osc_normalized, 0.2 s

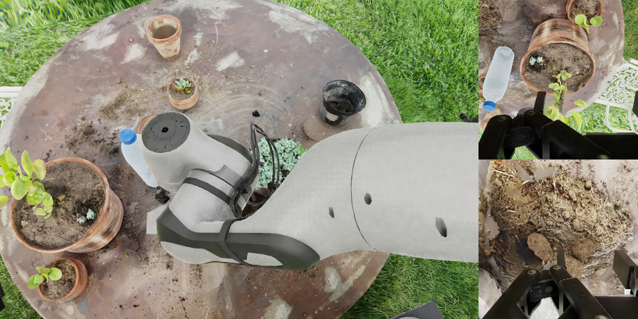R 456 61 114, -1 2 -100, 35 94 2, 55. L 344 366 389, 48 -1 -88, -2 100 -2, 89. Camera 220 34 841, 39 -14 -91, -34 -94 0

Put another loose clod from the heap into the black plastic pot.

[0.001, 0.001, 0.002, 0.000, 0.000, 0.000, -0.22, 0.000, 0.000, 0.000, 0.000, 0.000, 0.000, -1.00]
